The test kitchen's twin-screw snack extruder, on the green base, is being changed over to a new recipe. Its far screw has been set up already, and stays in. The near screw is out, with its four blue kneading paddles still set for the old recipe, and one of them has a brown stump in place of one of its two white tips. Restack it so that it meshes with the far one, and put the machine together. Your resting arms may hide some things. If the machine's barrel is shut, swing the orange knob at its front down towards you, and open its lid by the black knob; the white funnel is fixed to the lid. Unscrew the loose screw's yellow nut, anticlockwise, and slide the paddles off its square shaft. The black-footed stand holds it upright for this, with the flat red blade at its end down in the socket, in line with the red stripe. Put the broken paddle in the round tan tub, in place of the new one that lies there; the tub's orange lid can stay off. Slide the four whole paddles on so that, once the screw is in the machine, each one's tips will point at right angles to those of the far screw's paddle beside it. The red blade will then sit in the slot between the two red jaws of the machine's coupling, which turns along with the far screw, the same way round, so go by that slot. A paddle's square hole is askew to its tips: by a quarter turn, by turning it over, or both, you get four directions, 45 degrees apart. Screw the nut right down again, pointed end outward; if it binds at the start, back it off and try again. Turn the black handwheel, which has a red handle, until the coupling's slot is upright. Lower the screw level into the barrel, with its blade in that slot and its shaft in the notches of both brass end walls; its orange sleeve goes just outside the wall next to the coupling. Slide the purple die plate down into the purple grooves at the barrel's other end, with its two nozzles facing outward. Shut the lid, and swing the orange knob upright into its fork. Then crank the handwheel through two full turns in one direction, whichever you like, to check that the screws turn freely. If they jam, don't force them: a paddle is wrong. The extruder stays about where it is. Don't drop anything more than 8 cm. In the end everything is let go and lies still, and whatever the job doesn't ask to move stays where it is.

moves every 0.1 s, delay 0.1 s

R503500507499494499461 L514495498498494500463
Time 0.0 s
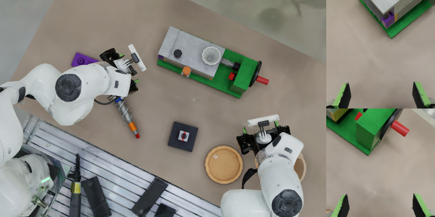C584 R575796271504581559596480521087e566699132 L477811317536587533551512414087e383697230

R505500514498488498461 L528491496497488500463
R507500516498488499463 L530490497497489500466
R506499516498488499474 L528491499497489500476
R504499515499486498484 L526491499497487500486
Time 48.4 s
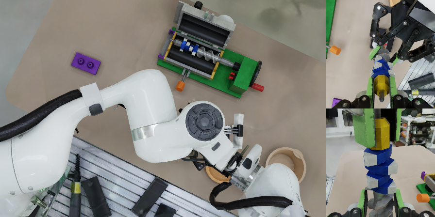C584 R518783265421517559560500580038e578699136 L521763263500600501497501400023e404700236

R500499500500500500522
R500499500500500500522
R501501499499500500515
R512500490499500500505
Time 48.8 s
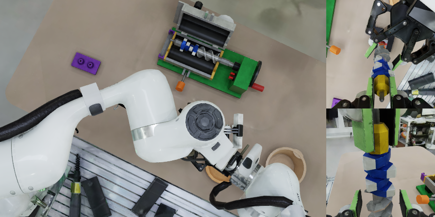C584 R518783265421517559560500580058e578699135 L520764263500600501497501400023e404700236

R520497484
R520495484
R514496487
R510499491
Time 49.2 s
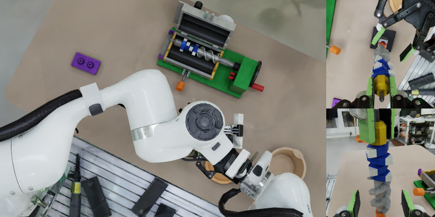C584 R525782260421517559560500580060e581700128 L521763263500600501497501400023e404700236

R511498491
R509497491
R507499494
R506500496
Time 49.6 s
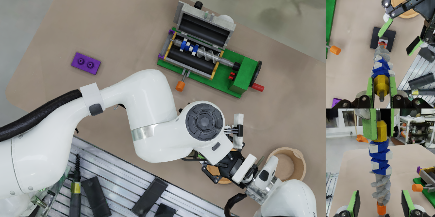C584 R529781257421517559560500580060e583701123 L521763263500600501497501400023e404700236

R505499496
R502499496 L500500500500519500490
R501500498 L500500500500538500490
L500500501500545500490
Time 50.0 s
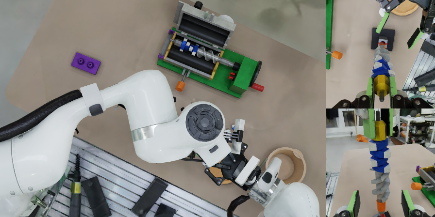C584 R530781256421517559560500580060e583702122 L521763263501600501477501403023e404700236

L499500501500545500490
L499501501500544500490
L499501500500544500490
L499500501500544500490
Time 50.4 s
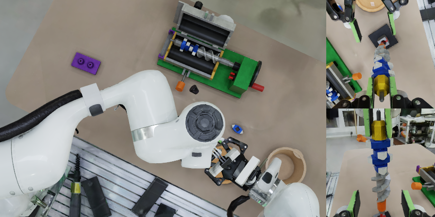C584 R531781256421517559560500580060e583702122 L521763263501600500421501438023e404700236

L499500501501544500490
L499500500501545500490
L499501500500545500490
L498503501499532500490
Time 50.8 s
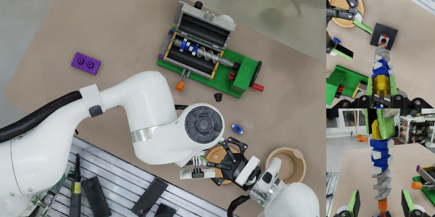C584 R530781256421517559560501580060e583702122 L521763263501600501400501501023e404700236

L497505503499519500490
L497506502500512501490
L498503500500505500490
hold
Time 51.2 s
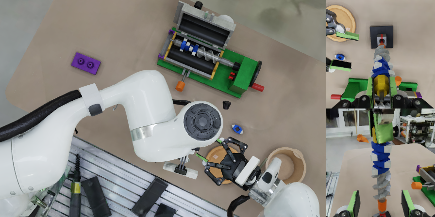C584 R530781256421517559560500580060e583702122 L520765264500600500404500528023e403700236

hold
hold
hold
hold
hold
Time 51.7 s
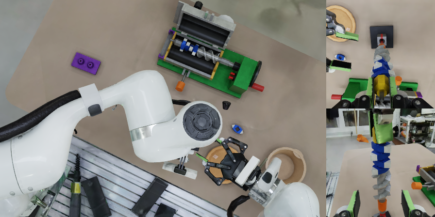C584 R530781256421517559560500580060e583702122 L520765264500600500404500528023e403700236

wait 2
L499502498
L499504496499499501490
L499507497
L500509499
L501511500
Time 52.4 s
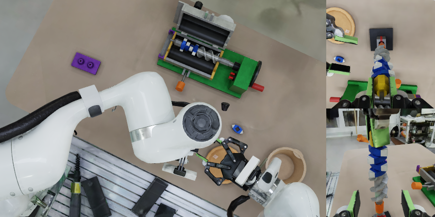C584 R530781256421517559560500580060e583702122 L519767263500600499404500527023e403700236

L501511500
L500510500
L500508500
L501507500
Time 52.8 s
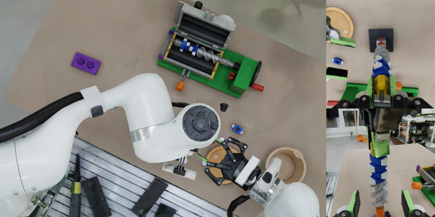C584 R530781256421517559560500580060e583702122 L519771263499600499404500527023e403700236

L501506500
L500507500
L500507500
L501504500
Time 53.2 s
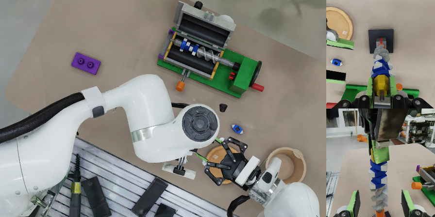C584 R530781256421517559560500580060e583702122 L519774263499600499404500527023e403700236

hold
hold
hold
L500500500500476500490
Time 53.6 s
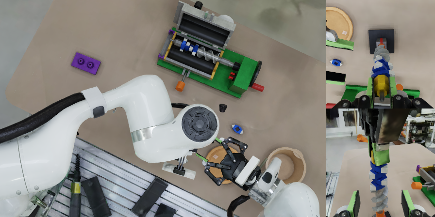C584 R530781256421517559560500580060e583702122 L520774263500600499404500527023e403700236

L500500500500455500490
L500500499501469500490
L500500499501468501490
L500499500500452501490
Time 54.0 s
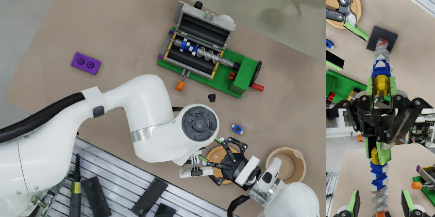C584 R530781256421517559560500580060e583702122 L520774263500600499402500480023e403700236

L500499500500448501490
L500500500500468500490
L500500499500467500490
L500499500500452501490
